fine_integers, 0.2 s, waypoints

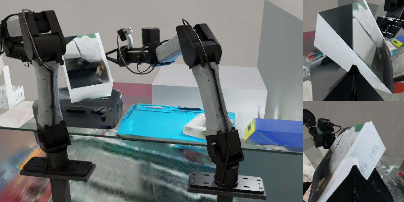R 376 196 276, 4 100 -6, 100 -5 -8, 0. L 299 348 265, 73 -56 -40, -57 -81 12, 0. Camera -841 -181 580, 92 16 -36, 17 -99 0
37639,19593,27554,-13229,-11684,-11537,0,29930,34768,26498,22415,-6131,14099,0

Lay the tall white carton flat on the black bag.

33844,24020,27554,-12101,-12327,-11160,0,30581,36907,28498,21563,-6514,15972,48
